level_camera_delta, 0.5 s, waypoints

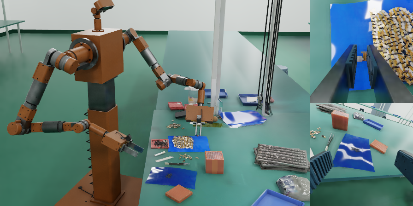R -80 759 1413, 88 36 -30, -21 -28 -94, 88. L 248 829 1762, -11 82 -57, -98 0 19, 13. Camera 875, 0 34 94, 100 0 0

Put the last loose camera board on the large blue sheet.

L506525495500499501495
